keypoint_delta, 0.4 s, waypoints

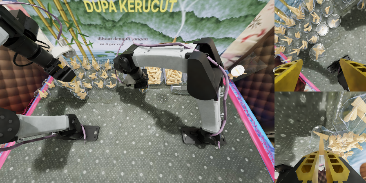R 41 477 340, 34 91 22, 2 -24 97, 12. L -321 342 309, 16 97 19, 80 -1 -61, 90. Camera 557, -1 85 52, 100 1 0

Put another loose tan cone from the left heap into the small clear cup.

R500514501508496504507499493 L500500500504501498496501503
